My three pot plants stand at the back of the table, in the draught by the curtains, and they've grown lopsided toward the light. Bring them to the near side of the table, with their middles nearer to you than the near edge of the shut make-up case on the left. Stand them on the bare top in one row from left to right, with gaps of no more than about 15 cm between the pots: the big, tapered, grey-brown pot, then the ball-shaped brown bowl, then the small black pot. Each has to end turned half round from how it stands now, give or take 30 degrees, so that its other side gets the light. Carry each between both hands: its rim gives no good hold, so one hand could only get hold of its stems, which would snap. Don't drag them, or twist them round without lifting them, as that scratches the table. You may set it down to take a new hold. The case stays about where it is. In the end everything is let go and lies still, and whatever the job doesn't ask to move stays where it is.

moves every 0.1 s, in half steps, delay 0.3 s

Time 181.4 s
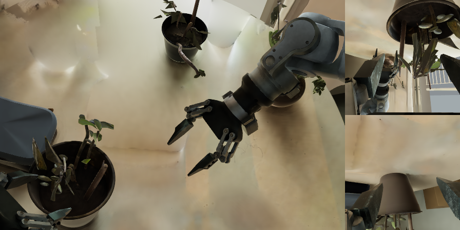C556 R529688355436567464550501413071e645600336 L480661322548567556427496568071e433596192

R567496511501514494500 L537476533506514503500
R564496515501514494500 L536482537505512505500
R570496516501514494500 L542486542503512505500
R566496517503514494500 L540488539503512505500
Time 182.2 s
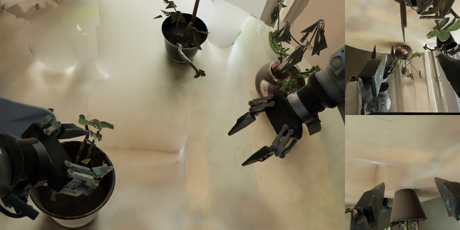C556 R555686361435573479532501405065e665594322 L495654337555567551440488579066e418598217

R564496517501512496500 L547510546501510506494
R562496519501512496500 L541510544501508506500
R557498520501512494500 L542514542501506506500
R559500522501512494500 L545518546499508506500
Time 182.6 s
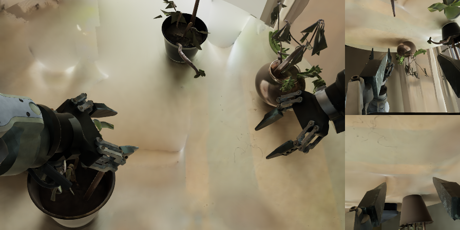C556 R568686366436576486523501403062e671594315 L505655346556568548447485583062e413596235

R555498522499510496500 L542518540499508506500
R555500525499510496500 L537522545499504506500
R554500529501512494500 L543526546499506506500
R551500525501510494500 L540526541499506506500
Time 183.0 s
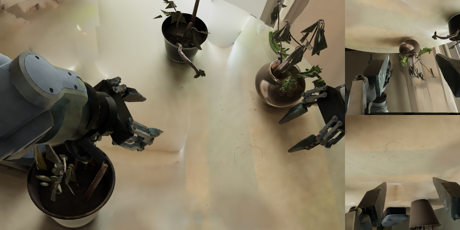C556 R579685370438578490516501401062e676593309 L514657355555570546452482586061e412594255

R547500524501510496500 L536528541499504506500
R548502528501510496500 L539530545499504508500
R544502528499508496500 L537528543499504506500e529476582
R539502531499508496500 L535530543499504506500e533470579
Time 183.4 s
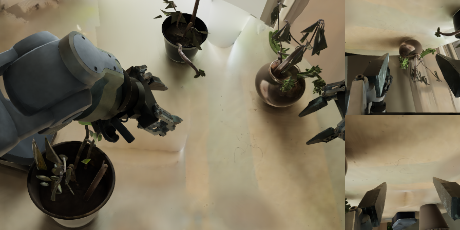C556 R589685375440580496509502400062e677592307 L523662364555572543456481588061e415593273

R539502535501508496500e500508498 L532534548499504508500
R535502530501508496500e500510498 L533530544499504508500
R533502532501508496500 L533530544499502508500
R534504536499508496500 L537534545497502508500e552474574
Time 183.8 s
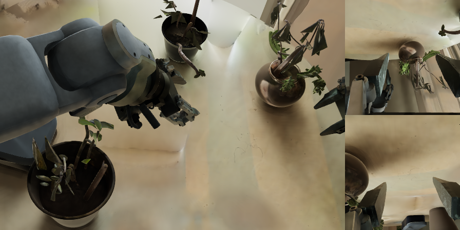C556 R597686382442582499504502400062e678592306 L532668373553575540460480590061e421590290

R529504535499506496500 L535532543497502506500e552468566
R526504537501506496500 L528532547501502508500
R526504541501506496500 L530536548499502508500
R524504539499504496500 L533534542499502508500e559482557
